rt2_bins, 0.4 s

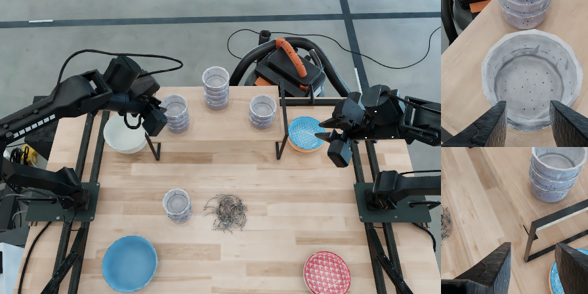R 105 -239 289, 32 66 -67, 90 -43 1, 27. L 194 182 268, 37 -53 -76, -82 -57 0, 27. Camera -298 4 1022, 44 2 -90, 0 -100 -2

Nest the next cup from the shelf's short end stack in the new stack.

0 128 128 128 128 128 128 167 150 131 133 127 128 142 167
